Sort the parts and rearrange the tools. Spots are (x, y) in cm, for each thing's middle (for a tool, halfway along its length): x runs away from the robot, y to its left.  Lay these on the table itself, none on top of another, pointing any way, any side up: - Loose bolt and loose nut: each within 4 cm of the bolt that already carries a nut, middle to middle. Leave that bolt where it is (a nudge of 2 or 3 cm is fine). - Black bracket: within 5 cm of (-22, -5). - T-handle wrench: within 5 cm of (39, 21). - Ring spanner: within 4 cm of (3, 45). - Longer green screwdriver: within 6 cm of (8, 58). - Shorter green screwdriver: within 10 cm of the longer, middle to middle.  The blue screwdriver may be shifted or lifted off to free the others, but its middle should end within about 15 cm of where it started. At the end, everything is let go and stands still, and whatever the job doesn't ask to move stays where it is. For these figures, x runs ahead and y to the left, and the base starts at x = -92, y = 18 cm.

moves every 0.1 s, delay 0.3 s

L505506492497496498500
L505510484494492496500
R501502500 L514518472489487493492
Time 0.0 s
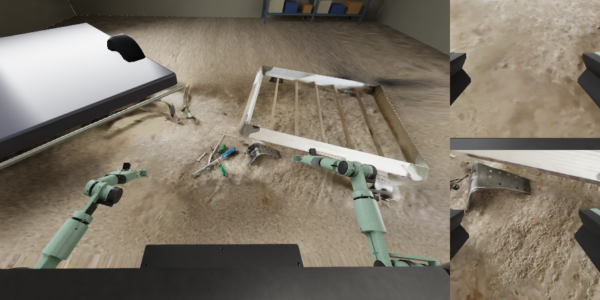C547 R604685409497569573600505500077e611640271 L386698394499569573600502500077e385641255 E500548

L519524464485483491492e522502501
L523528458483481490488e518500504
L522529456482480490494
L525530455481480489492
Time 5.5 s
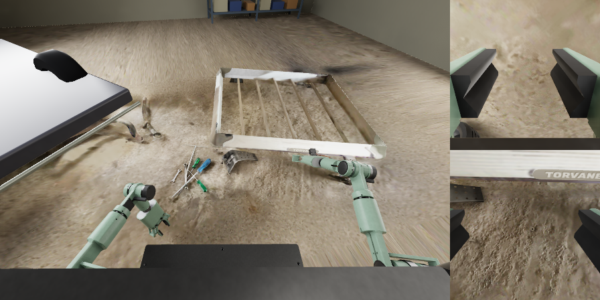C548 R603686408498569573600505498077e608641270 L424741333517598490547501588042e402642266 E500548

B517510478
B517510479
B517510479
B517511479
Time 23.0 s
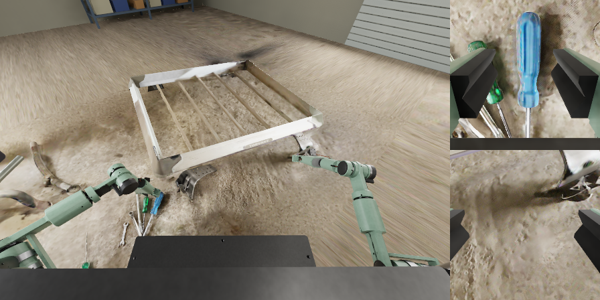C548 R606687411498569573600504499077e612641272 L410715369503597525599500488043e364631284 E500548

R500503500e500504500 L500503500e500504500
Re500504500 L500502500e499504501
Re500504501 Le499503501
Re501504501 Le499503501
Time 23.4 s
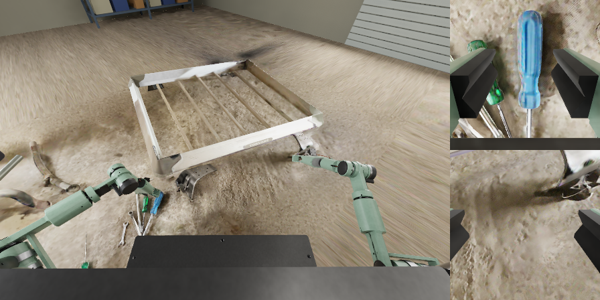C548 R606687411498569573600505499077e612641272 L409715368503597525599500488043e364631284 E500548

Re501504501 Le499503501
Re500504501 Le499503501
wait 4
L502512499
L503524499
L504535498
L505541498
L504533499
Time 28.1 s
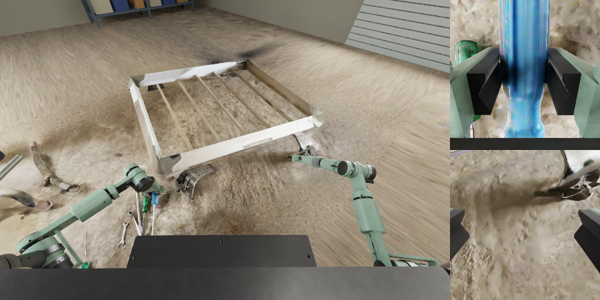C548 R606687411498569573600504499077e612641272 L409725375494597524597501523031e378634288 E500548

L501516500
L501507500501500500514
L501502500500500500514
L500501500500500500512
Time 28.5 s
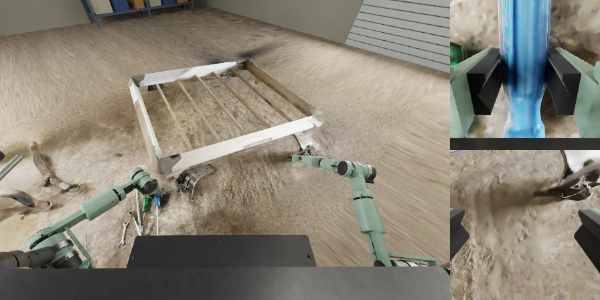C548 R606687411498569573600504499077e612641272 L409735377493597523596501527031e382634290 E500548

hold
hold
hold
hold
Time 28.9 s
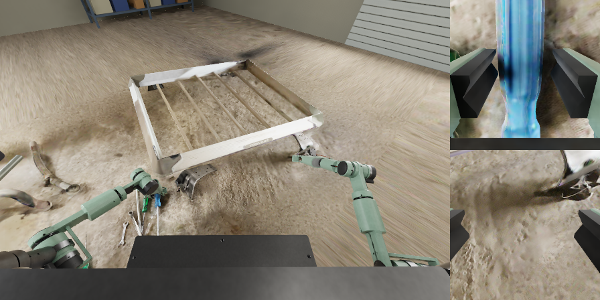C548 R606687411498569573600504499077e612641272 L409735378493597524596500527043e383634290 E500548

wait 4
L501490499
L501479497
L497469491
L492463486499499499500
L481471474496492498496
L472480464493486497500
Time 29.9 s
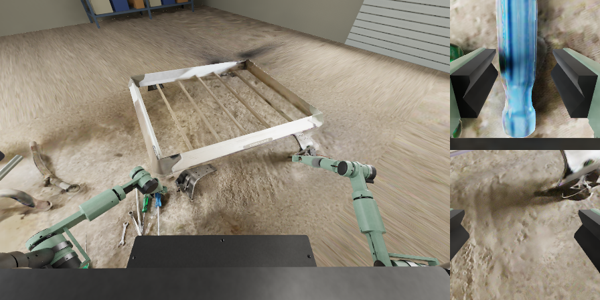C548 R606687411498569573600504499077e612641272 L411729377493597524597500526043e381634288 E500548

L466487457492485496491
L464488455492485496493
L465491457493486497492
L470492463494488497500e488503475
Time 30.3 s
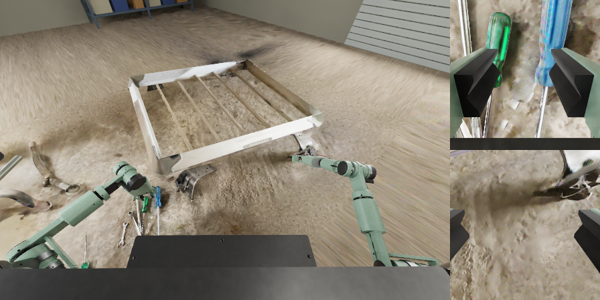C548 R606687411498569573600504499077e612641272 L402718365494598517592499539039e374635281 E500548

L478495473495491498495e493502482
L486496482497494499500
L494498491
L498500497
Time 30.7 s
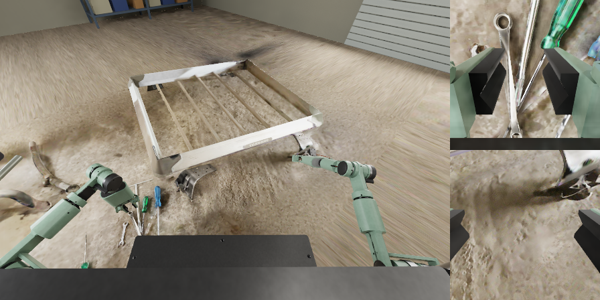C548 R606687411498569573600504499077e612641273 L388713348497600506582499557030e367636271 E500548

hold
hold
L502512497
L503523493500499500500
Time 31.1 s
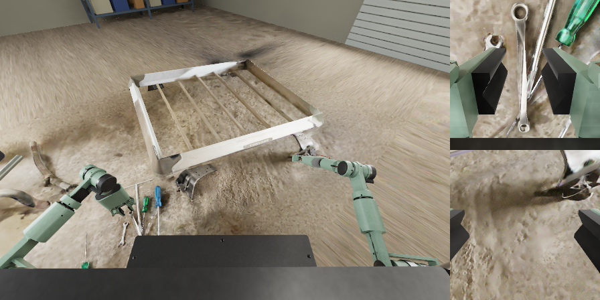C548 R606687411498569573600504499077e612641272 L387713345497600505581499559028e366636268 E500548

L504534490
L505541489499498500500
L503534493
L501525498
L500516501500500500495
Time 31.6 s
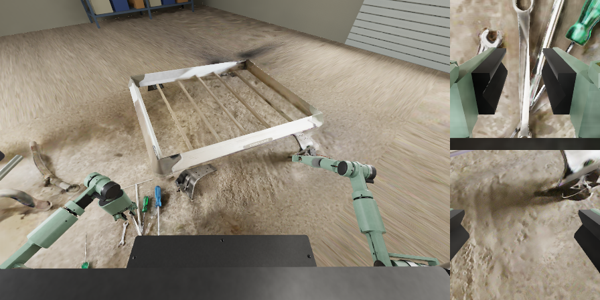C548 R606687411498569573600504499077e612641272 L387723342497600504579500561028e367637266 E500548

L500511500500501500495
L501505500501501500482
L501502500500500500486
L500501500500500500491
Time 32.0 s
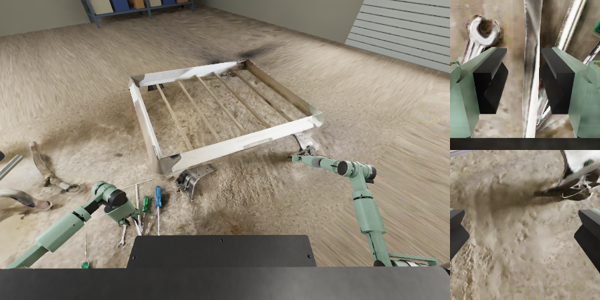C548 R606687411498569573600504499077e612641272 L387733341497600503579500562025e369638265 E500548

hold
hold
hold
L500500500500500500489
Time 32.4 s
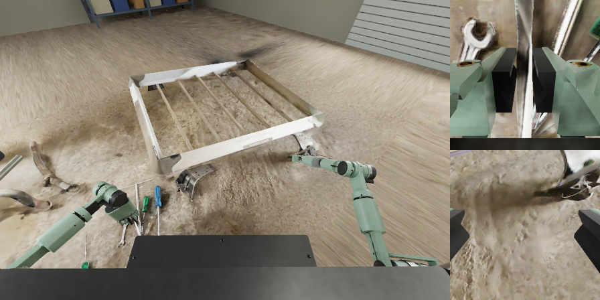C548 R606687411498569573600504499077e612641272 L388734341497600504579500561012e370638265 E500548

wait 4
L500497500
L500493500
L500479500
L500467500
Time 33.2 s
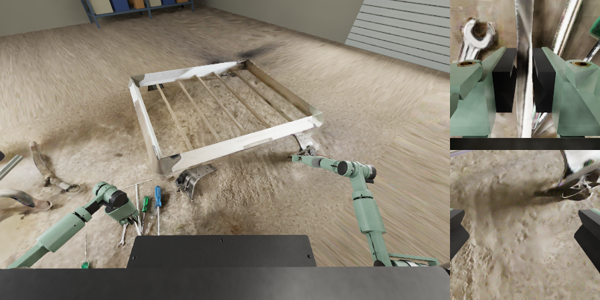C548 R606687411498569573600504499077e612641272 L388733341497600504579500561012e369638265 E500548

L500470501
L499477500
L499488500
L500497500
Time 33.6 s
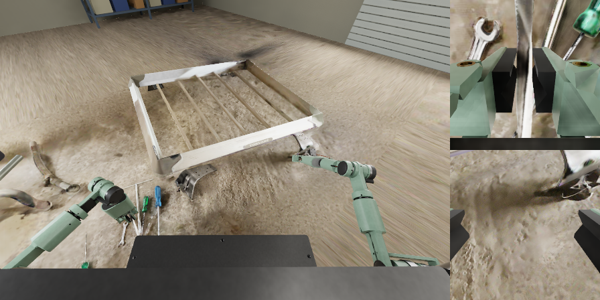C548 R606687411498569573600504499077e612641272 L388724341497600504580500560012e368637264 E500548

Le505502499
hold
hold
hold
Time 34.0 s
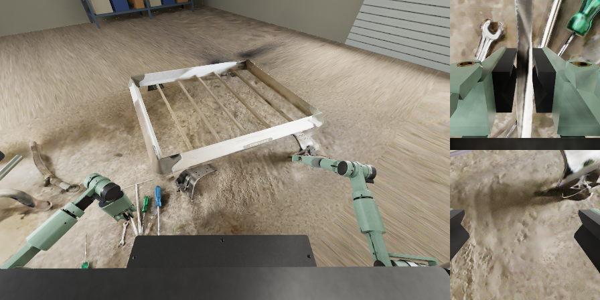C548 R606687411498569573600504499077e612641272 L388719341497600504580500560012e367637264 E500548

hold
L492500491500502500490
L484500483500504500490
L473501469500507500490
L465501461500510500490
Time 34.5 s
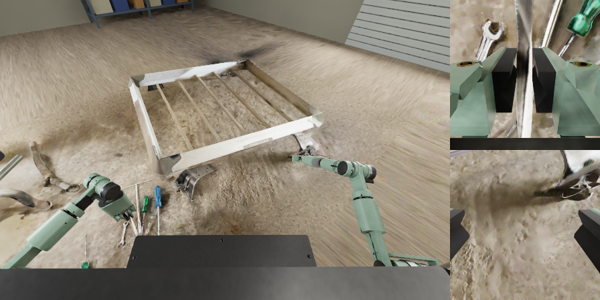C548 R606687411498569573600504499077e612641272 L388719340497600504580500560012e367637263 E500548

L461502456499510500490
L462502457500509500490
L471510466500507501490
L480517476499505501490
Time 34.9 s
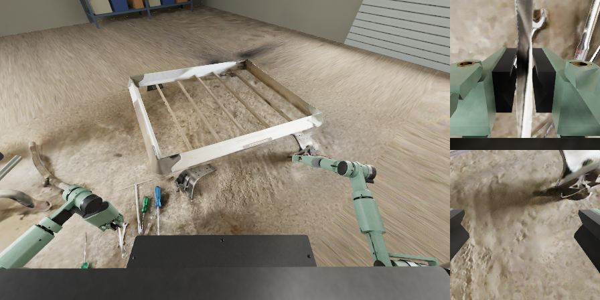C548 R606687411498569573600504499077e612641273 L376719327498600504587500550012e358633250 E500548

L490524489
L496530496
L499523500
L501516501
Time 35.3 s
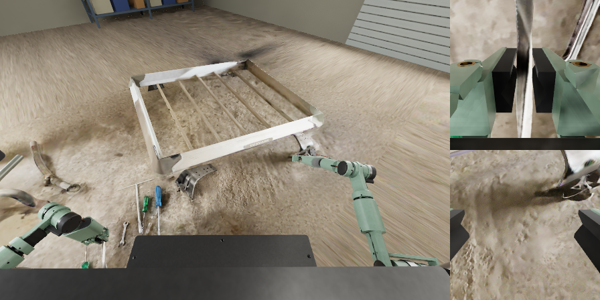C548 R606687411498569573600504499077e612641272 L365724315498600504591500542012e350628238 E500548

L501508501500500500514e507504499
L501502500500500500514
L500500500500499500513
L499500500500500500505
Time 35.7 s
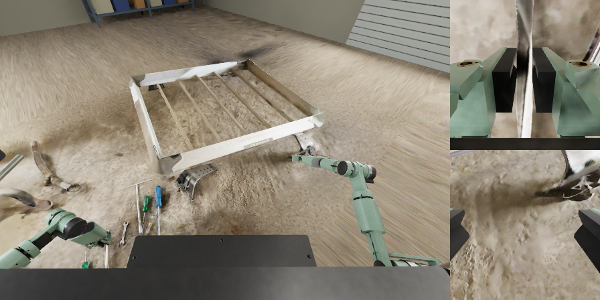C548 R606687411498569573600504499077e612641272 L365733314498600504591500541012e352629238 E500548

hold
hold
hold
hold
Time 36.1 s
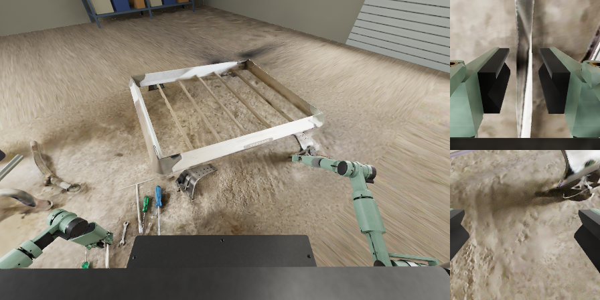C548 R606687411498569573600504499077e612641272 L365733314498600504591500541023e353630238 E500548

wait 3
L500488500
L501476500
L504468506501501500500
L508465513
L517477531503504501506
L526489546505507501506
L531494554506508501508
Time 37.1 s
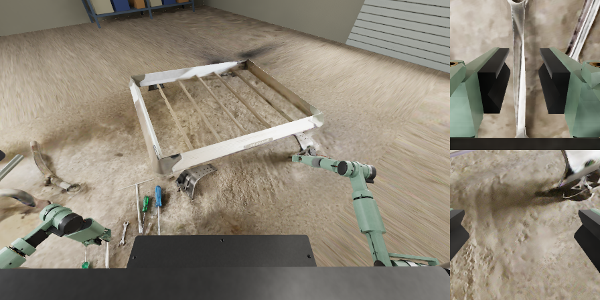C548 R606687411498569573600504499077e612641272 L367723316498600505592500540023e352629239 E500548

L533496557506508501505
L534497558505508501507
L534497559505508501506
L532497555505507502508e526506541
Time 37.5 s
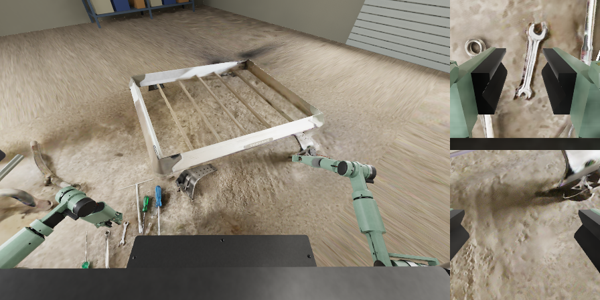C548 R606687411498569573600504499077e612641272 L377717335497599512595499532029e355632253 E500548

L529497550505506501506e525504536
L522497536504505500505
L514498524503503501500
L507500511
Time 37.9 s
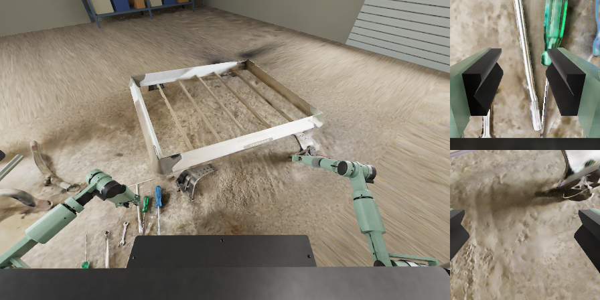C548 R606687411498569573600504499077e612641272 L390716358497598518598499521036e364635270 E500548

L503500504
hold
hold
hold
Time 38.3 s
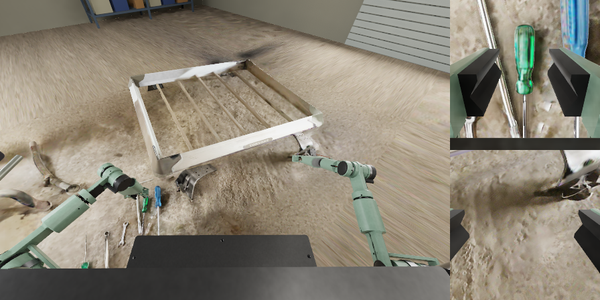C548 R606687411498569573600504499077e612641272 L395716366496598522599500517038e368635277 E500548

L499511504500501499500
L499523507
L499533509499501500500
L500539511
L501531508
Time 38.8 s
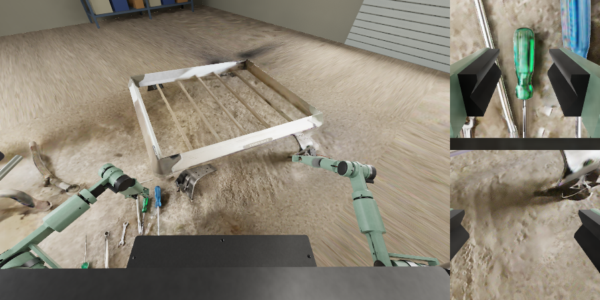C548 R606687411498569573600504499077e612641272 L394719368497597522599499517038e369635278 E500548

L501522503
L500515501500501500496
L500510500
L501504500500500500482
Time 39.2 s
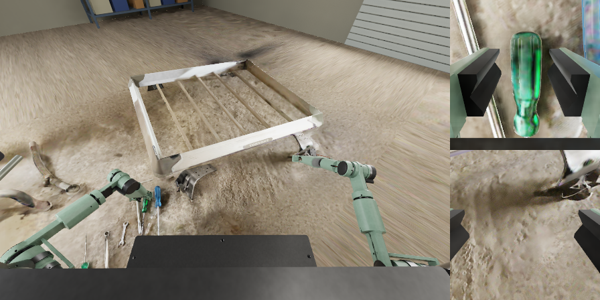C548 R606687411498569573600504499077e612641272 L394733371497598521599500516038e372635281 E500548

L501501500500500500484
L500501500500500500490
L500501500500500500492
L500500501500500500492
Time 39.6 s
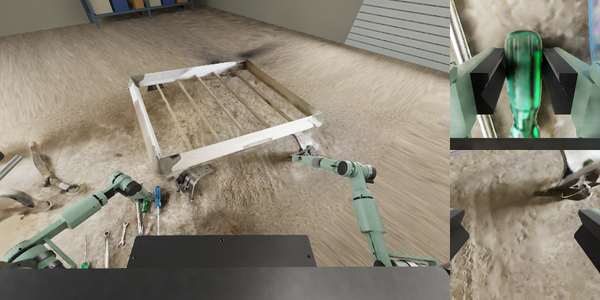C548 R606687411498569573600504499077e612641272 L394736371497598521599500515028e373635282 E500548

L500500500500500500492
L500500500500500500485
hold
hold
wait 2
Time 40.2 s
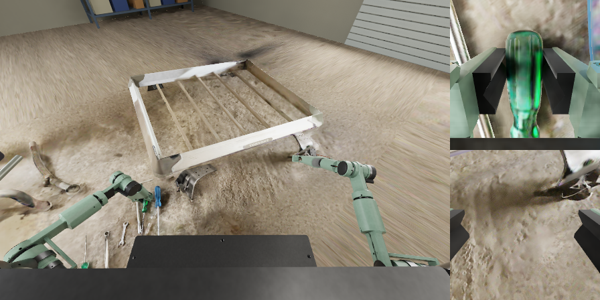C548 R606687411498569573600504499077e612641272 L394736371497598521599500515027e373635282 E500548

L500497500
L500493500
L500480500
L500468500
L499470500
L499476500
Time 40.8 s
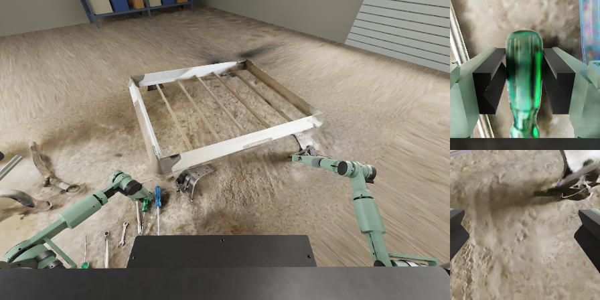C548 R606687411498569573600504499077e612641272 L395733371497598521599499515027e373635282 E500548

L499488500
L499497500
hold
hold
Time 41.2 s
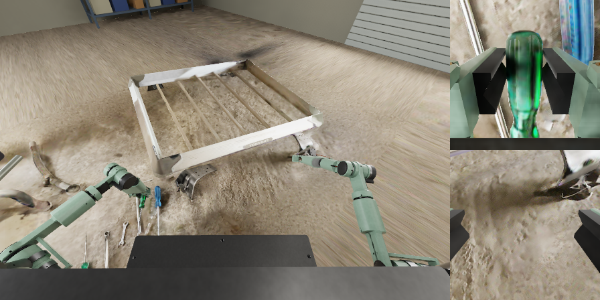C548 R606687411498569573600504499077e612641272 L395722371497598521599500514027e370634281 E500548

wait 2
L491500494
L481500488500498500490
L465501477500496500490
L455501470500495500490
L448502465500494501490
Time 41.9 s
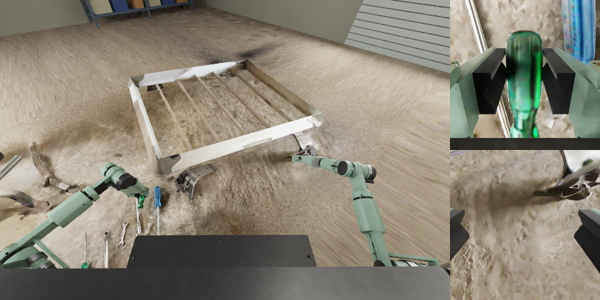C548 R606687411498569573600504499077e612641272 L393722370498598521599499515027e368634279 E500548

L446501464500494501490
L444501463500494500490
L444501463500494500490
L445501463500494500490
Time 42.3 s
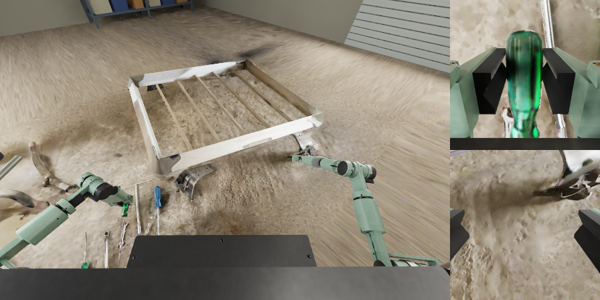C548 R606687411498569573600504499077e612641272 L374722357495598521597500522027e357632265 E500548

L445501463500494500490
L445501463500494501490e483486464
L445501463499494501490e485485466
L451502466499495500490
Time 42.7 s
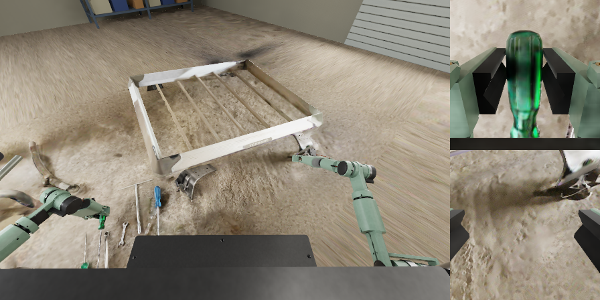C548 R606687411498569573600504499077e612641272 L351722342494598521595499531027e346627249 E500548

L455502470500495500490
L468509478500496500490
L479516486
L491524494
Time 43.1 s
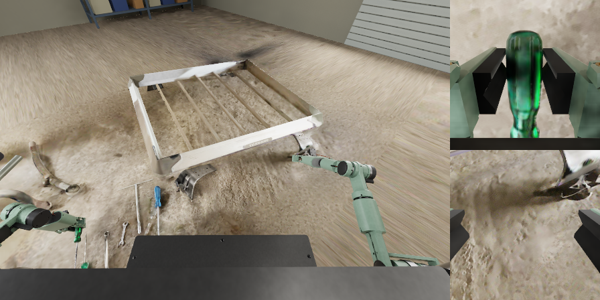C548 R606687411498569573600504499077e612641273 L330722328492598521592499539027e339621237 E500548

L498530498
L501525500
L501517501
L500508502500500500514
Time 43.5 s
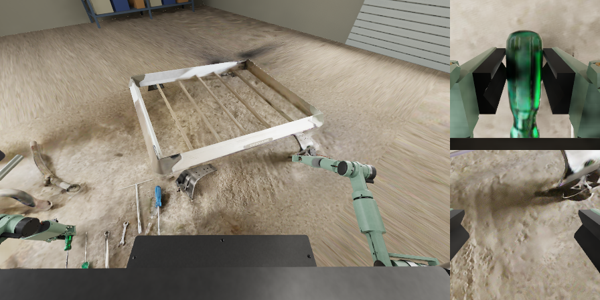C548 R606687411498569573600504499077e612641272 L321730322491598520591500541027e338620234 E500548

L500502501500500500514
L500500500500500500513
L500500499500500500505
L500501500
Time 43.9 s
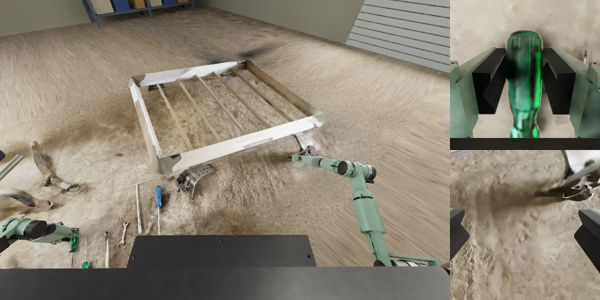C548 R606687411498569573600504499077e612641272 L321736322491598520591500541031e341622236 E500548

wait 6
L501487499
L502475497
L509468498
L517464500
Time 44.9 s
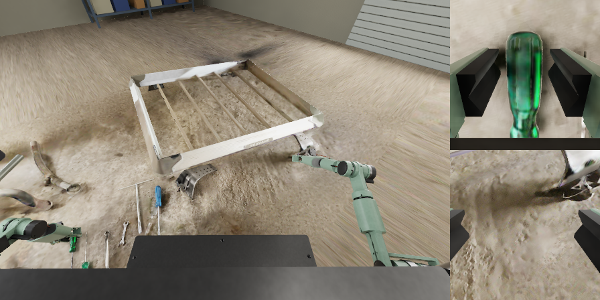C548 R606687411498569573600504499077e612641272 L322735323491598520591500541039e340622236 E500548

L535476507
L550489513499501500500
L561495518499502499495
L562495520499501499495
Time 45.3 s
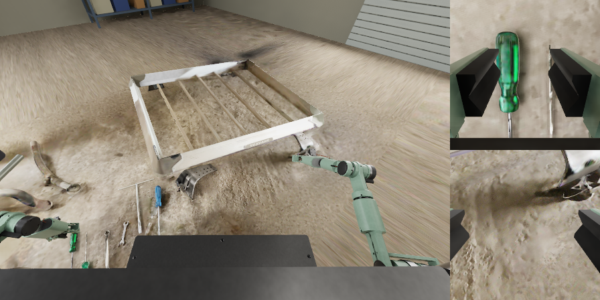C548 R606687411498569573600504499077e612641272 L328722323491597520591500541039e339620233 E500548

L564496520499501499493
L564496521
L564496521500501500500e538523526
L564495521499502500500
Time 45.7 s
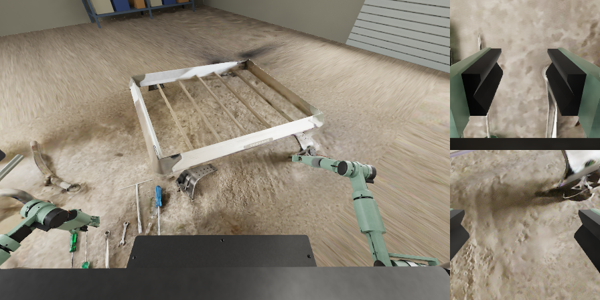C548 R606687411498569573600504499077e612641272 L352719330492598518591500540034e348627239 E500548

L559496520499502499495
L554496518500501499495
L539497512500500500495
L526498509
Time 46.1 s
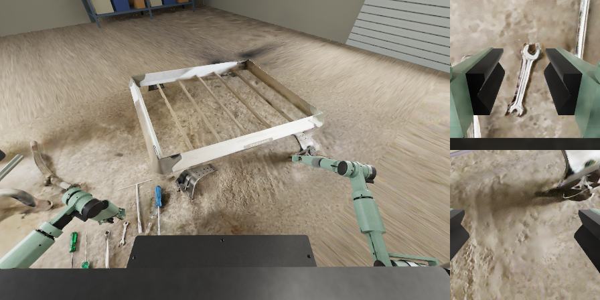C548 R606687411498569573600504499077e612641272 L379717339493598518592500538032e362635250 E500548

L512500504
L503500501
hold
hold
